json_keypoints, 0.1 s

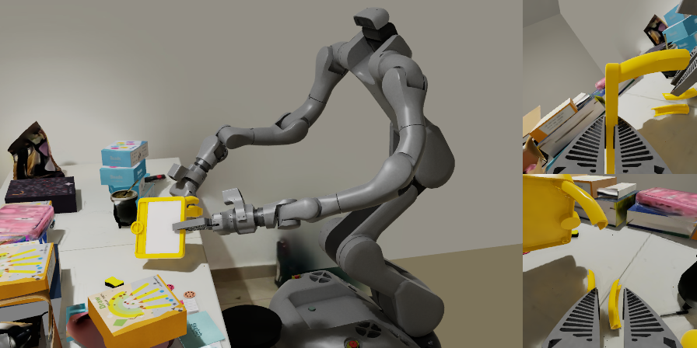R 730 -86 50, 69 34 -64, 44 -90 0, 42. L 708 124 132, 89 -41 -17, -43 -70 -57, 13. Base. Camera 1019 1694 881, -32 -88 -34, -94 35 0
{"right": {"points": [646.6, -127.1, 126.3, 716.1, -58.3, 50.0, 743.4, -114.3, 49.9]}, "left": {"points": [600.3, 173.9, 153.2, 700.5, 112.8, 123.0, 714.8, 136.1, 141.8]}, "base": [0.0, 0.0, 0.000]}

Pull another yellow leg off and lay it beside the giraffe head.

{"right": {"points": [628.3, -124.6, 159.6, 695.8, -47.8, 89.2, 726.6, -103.2, 86.8]}, "left": {"points": [600.3, 173.9, 153.2, 703.3, 117.5, 126.7, 712.0, 131.5, 138.0]}, "base": [-0.2, 0.1, 0.000]}
